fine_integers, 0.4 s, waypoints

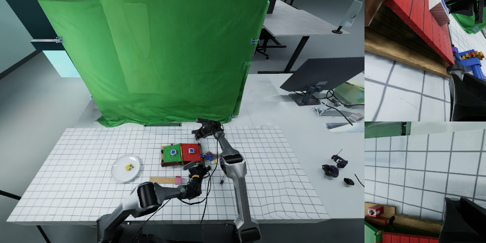R 548 -125 42, 28 36 -89, 13 -93 -34, 16. L 337 -143 40, 83 -29 -48, 11 -76 64, 12. Camera -58 -43 899, 65 2 -76, 2 -100 -1
54842,-12534,4240,-27419,-1162,-4268,1586,33731,-14315,3951,22395,5531,11425,1233

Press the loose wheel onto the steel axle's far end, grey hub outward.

54926,-12526,3875,-27308,-1136,-4461,0,33724,-14332,3922,22401,5516,11437,0
